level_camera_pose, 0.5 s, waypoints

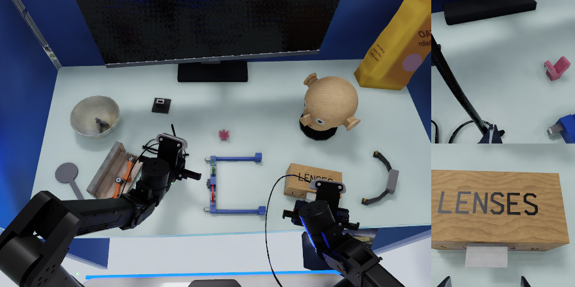R 256 792 235, 14 72 68, 98 0 -20, 53. L -96 788 387, 31 43 85, 94 -1 -34, 0. Camera 864, 0 89 46, 100 0 0
R564698309514572568598500480053 L476697347531543585594499466000

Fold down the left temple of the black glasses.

R564698309514572568598500480054 L466701351531542585594500465000
